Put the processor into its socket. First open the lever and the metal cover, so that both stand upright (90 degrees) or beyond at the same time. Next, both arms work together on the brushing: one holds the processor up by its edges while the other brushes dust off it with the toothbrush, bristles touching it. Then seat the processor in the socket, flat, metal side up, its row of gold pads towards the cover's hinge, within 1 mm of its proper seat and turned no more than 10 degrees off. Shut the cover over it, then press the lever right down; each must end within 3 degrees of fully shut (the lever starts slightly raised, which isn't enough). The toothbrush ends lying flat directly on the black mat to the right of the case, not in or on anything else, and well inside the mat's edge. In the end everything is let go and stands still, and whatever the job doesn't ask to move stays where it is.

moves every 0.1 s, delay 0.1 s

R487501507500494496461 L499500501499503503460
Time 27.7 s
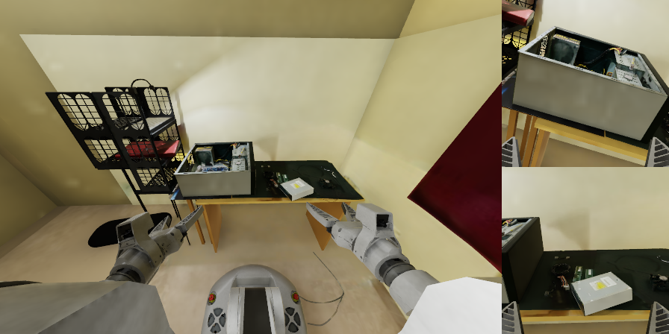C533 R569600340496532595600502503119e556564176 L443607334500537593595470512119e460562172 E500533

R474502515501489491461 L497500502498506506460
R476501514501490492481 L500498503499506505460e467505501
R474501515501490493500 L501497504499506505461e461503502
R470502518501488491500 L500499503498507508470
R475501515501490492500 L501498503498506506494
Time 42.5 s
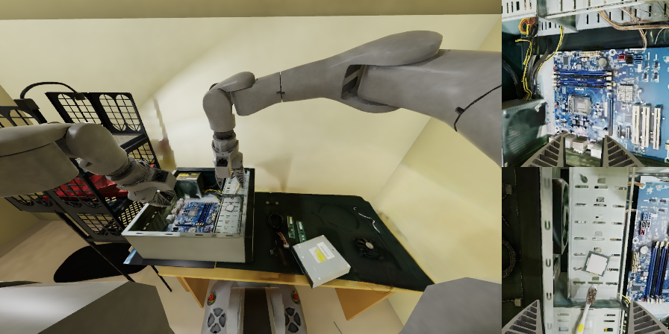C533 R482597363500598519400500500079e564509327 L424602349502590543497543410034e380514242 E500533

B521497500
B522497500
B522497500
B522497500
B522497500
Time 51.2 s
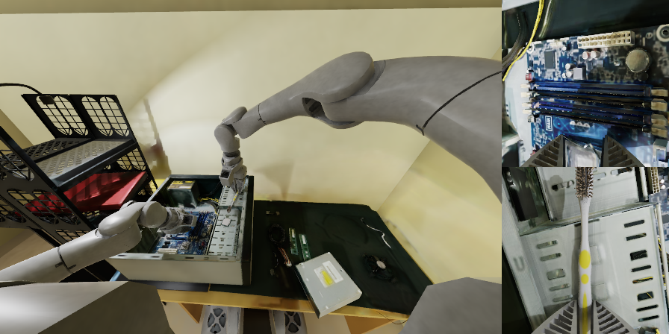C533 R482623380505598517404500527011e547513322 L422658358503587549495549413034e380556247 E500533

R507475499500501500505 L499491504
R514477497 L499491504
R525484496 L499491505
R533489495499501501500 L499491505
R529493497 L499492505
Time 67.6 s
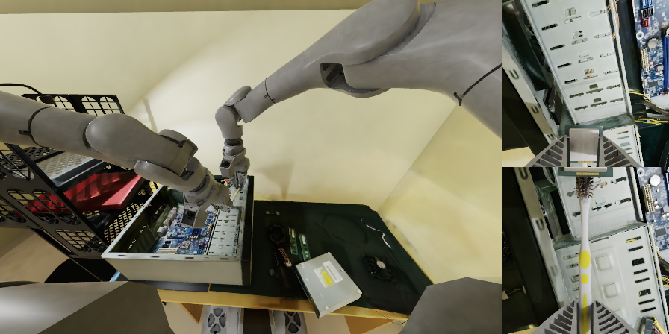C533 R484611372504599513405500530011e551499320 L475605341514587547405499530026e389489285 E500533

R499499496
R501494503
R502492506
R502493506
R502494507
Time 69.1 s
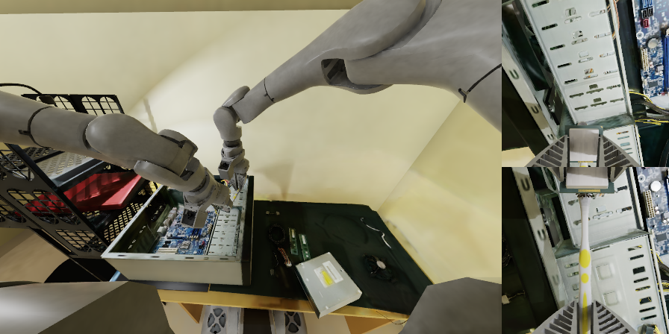C533 R484610370504599513405500530011e551497320 L475605341514587547405499530026e389489285 E500533

R502493507
R502494507
R502495506e499497499
R502496505e499497499
R501495506
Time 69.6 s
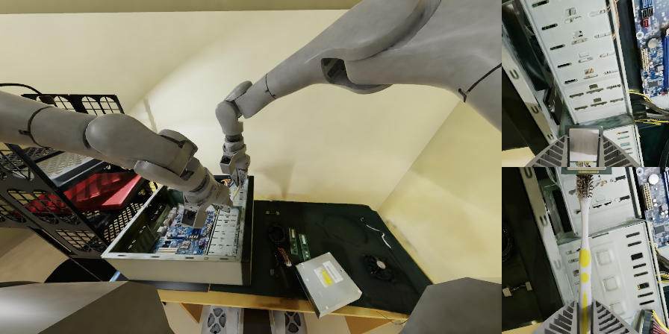C533 R485607374504599513405500530011e551497320 L475605341514587547405499530026e389489285 E500533

R507498506
R514502506
R523504504
R526503499
R523500498
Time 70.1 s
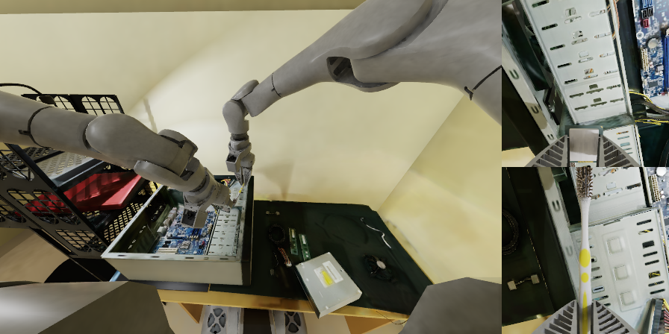C533 R491607376504599513405500530011e554496320 L475605341514587547405499530026e389489285 E500533

R519499499
R516499499
R513499498
R511499499
R510499500
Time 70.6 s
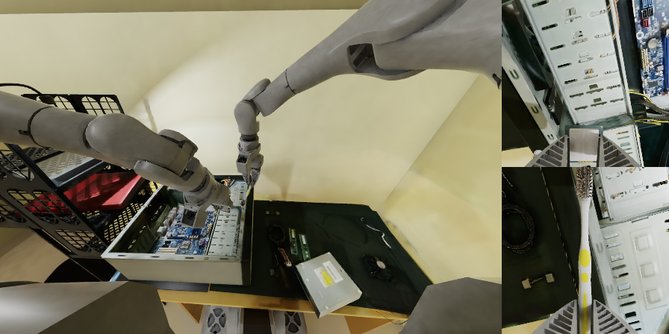C533 R499607374504599512405500530011e561492319 L475605341514587547405499530026e389489285 E500533

R508499500
R507499500
R507499501
R508499501
R506500500
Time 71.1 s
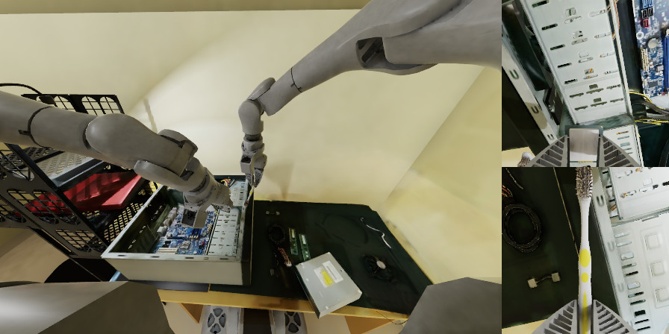C533 R502607374504599512405500530011e563490318 L475605341514587547405499530026e389489285 E500533

R504500501
R502500502
R502500502
R502500501
R502500501
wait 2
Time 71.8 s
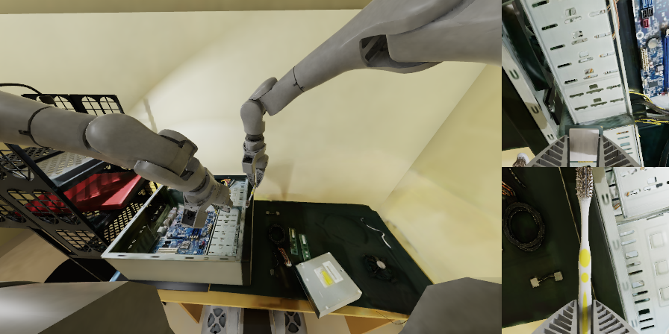C533 R504607374504599513405500530011e565489318 L475605341514587547405499530026e389489285 E500533

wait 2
R513503495501502500500 L490506503497499501500
R527506489500505500500 L480512507495498501500
R533506487499506500500 L474514510495497502500
R532507489499507501500 L474513510495496502500
R532508489500507501500 L474514509494497502500
R531508490500506501500 L474514509494497502500
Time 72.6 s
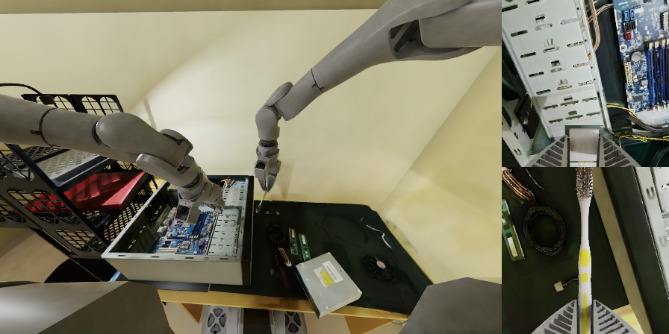C533 R518611369505599512408500539011e574485315 L465611344510591539403499526026e388490283 E500533

R530510493499505501500e527505495 L474514509494497502500
R531512496499504501500e527509496 L474514509494497502500
R531516494499504501500 L474515507494497502500
R531517495499504500500 L474516507494497502500
R530516497499504500500 L474516507494497502500
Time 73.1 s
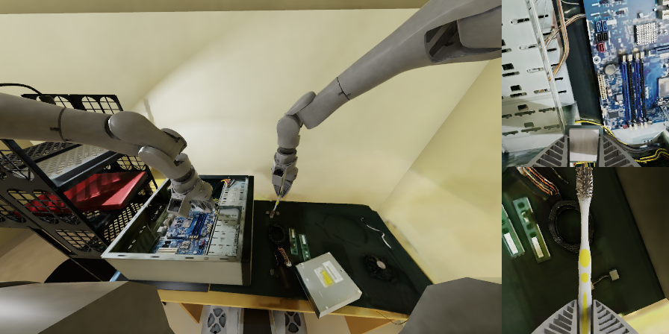C533 R534617367505599511411500546011e586486312 L452618349506595531402499520026e388491284 E500533

R530516498499504501500 L474516506494497503500
R530517497499504501500e523513494 L474516506493498503500
R530517496499503501500e523514494 L474516506493498502500
R531519495499504501500 L474515507494497502500
R530518495499504501500 L474514507494497502500
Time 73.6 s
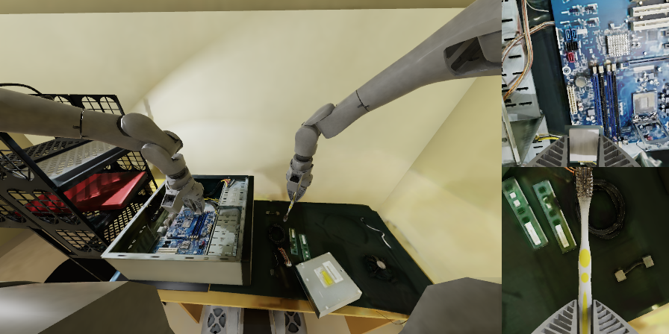C533 R551625367506599511414499552011e595490309 L440625353501598521401498515026e391491289 E500533

R530518495498503501500 L475514508494498502500
R530517496498503501500 L475515507494498502500
R530517497499504500500e522520491 L475516506494497502500
R530518497499504500500e524523489 L476516506494497503500
R531519496499505501500 L477516506494497503500
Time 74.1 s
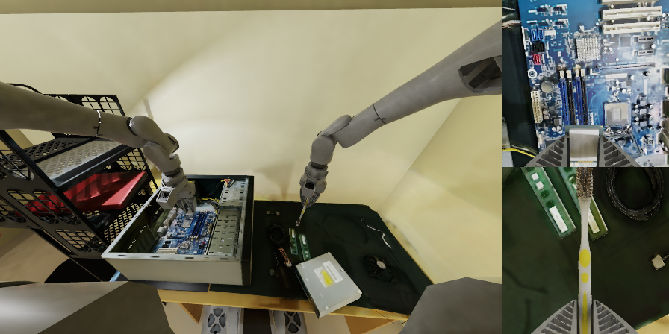C533 R567633366506599509417500556011e604496305 L427633357497599511401496510026e396493296 E500533

R532518496499504501500 L481517505494498502500
R531518496499503501500 L484518504495499501500
R531518496499504501500e518523488 L485518504496499501500e507516512
R531518496499504501500e519527487 L486518503497499501500e505516510
R532520494498504501500 L488521500
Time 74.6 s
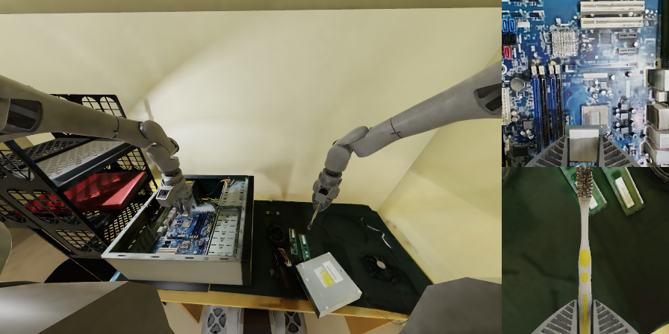C533 R583641366506599509421499562011e612505300 L419640361495600503400495506026e402498304 E500533

R531519495498504501500 L490520501
R529519496499504501500 L493520501
R526519496499503500500e509523491 L495520502
R521517496499502500500e508523492 L497517503
R517516492498503501500 L497513503
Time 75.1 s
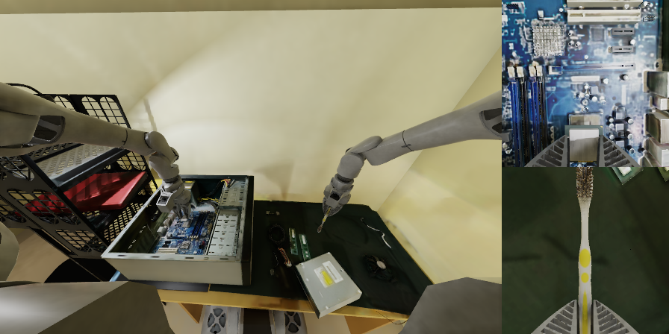C533 R598649366506599508425499566011e617514296 L415650361495600501400495506026e404504308 E500533

R508515495 L498511503
R501514499 L498511503
R499513498 L498510502
R499510498 L498508502
R499508499 L499506502
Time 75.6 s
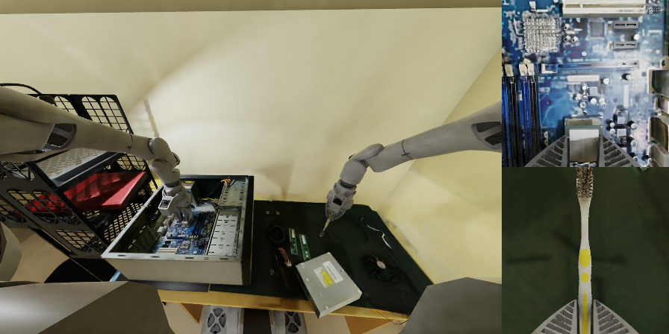C533 R602656365505600507426500568011e618519296 L414656362495600501400495506026e406508310 E500533

R499507500 L499505503
R499506500e500508500 L499505503
R499506500e500508499 L498505503
R502508496 L498505502
R501506497 L499503502
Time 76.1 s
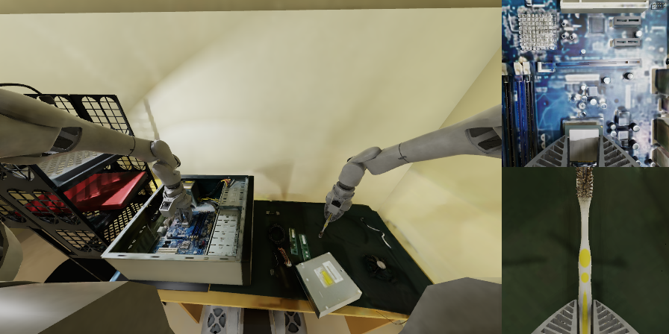C533 R601659365505600507426499567011e618521296 L414658362495600501400495506026e407510311 E500533

R499502500 L499501502
R499501501 L499500502
L499500502
L499500502
L499500502
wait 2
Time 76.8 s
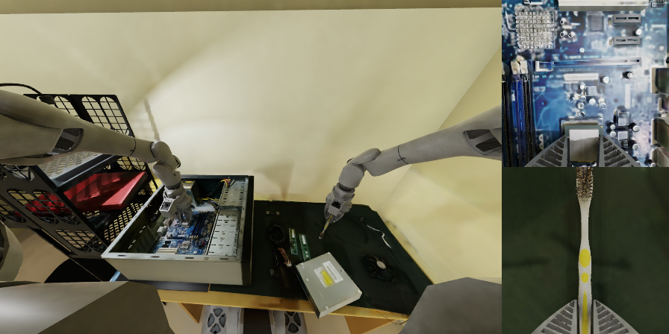C533 R602660365505600506426500567011e617522296 L414659362495600502400494506026e407510311 E500533

hold
R500502500 L499502501498498501500
R500505500 L499505502497497501500
R499506499 L500506498498498501500
R499506499 L501505496
R500506500 L502503497
R501507500 L502502497
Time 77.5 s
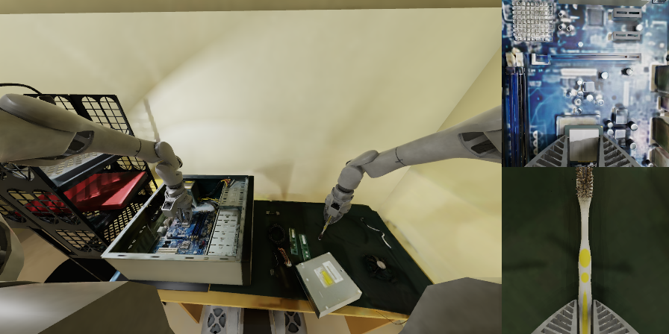C533 R601662365505600506426500567011e617523297 L413661363493600500400493504026e410512313 E500533

R500507500 L503501497
R500506500 L504501496
R500504500 L504501496
R501504500 L504501496
R500505500 L505501495
